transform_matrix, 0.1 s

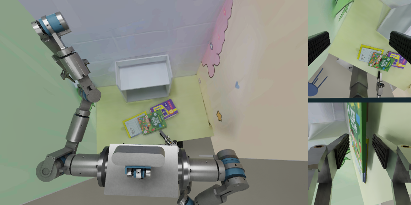R 227 -86 46, 73 63 -26, -26 -11 -96, 39. L 462 389 557, 0 2 -100, 66 -75 -2, 91. Camera 55 -48 1349, 32 2 -95, 4 -100 -1
right matrix: 0.635 -0.255 0.729 0.227 -0.768 -0.107 0.631 -0.086 -0.083 -0.961 -0.264 0.046; gripper: 0.039
left matrix: 0.749 0.663 -0.004 0.462 0.663 -0.749 0.024 0.389 0.013 -0.021 -1.000 0.557; gripper: 0.091

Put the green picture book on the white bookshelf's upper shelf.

right matrix: 0.629 -0.257 0.734 0.236 -0.773 -0.104 0.626 -0.076 -0.084 -0.961 -0.264 0.040; gripper: 0.040
left matrix: 0.749 0.663 -0.005 0.462 0.663 -0.748 0.025 0.389 0.012 -0.022 -1.000 0.557
